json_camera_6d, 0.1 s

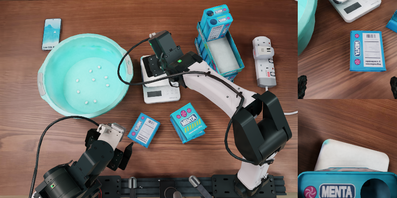R 36 -137 875, -20 -25 95, 93 -34 10, 80. L -96 120 766, 35 -38 86, 88 46 -16, 88. Camera 903, -2 -30 -95
{"right": {"position": [0.036, -0.137, 0.875], "rotation": [-0.297, -0.905, -0.306, 0.934, -0.342, 0.103], "gripper": 0.080}, "left": {"position": [-0.096, 0.120, 0.766], "rotation": [0.330, -0.807, -0.490, 0.876, 0.456, -0.160], "gripper": 0.088}}

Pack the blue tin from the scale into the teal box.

{"right": {"position": [0.040, -0.152, 0.849], "rotation": [-0.287, -0.896, -0.339, 0.932, -0.343, 0.119], "gripper": 0.039}, "left": {"position": [-0.096, 0.120, 0.766], "rotation": [0.330, -0.807, -0.490, 0.876, 0.455, -0.160], "gripper": 0.088}}
